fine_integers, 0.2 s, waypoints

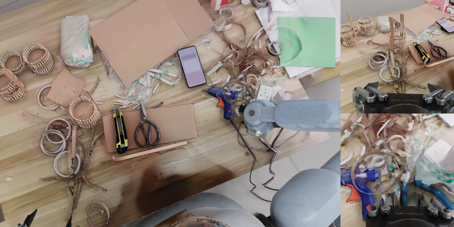R 320 -432 14, 25 -24 -94, -70 -71 0, 40. L 295 282 185, 60 -48 -64, -62 -78 1, 103. Camera 106 4 1322, 25 -13 -96, -47 -88 0
32034,-43228,1377,27492,-11317,4886,3986,29534,28157,18548,24690,-8538,11547,10299

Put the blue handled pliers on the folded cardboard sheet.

32128,-43052,1177,27444,-11385,4867,0,29558,28190,18547,24652,-8635,11524,10331
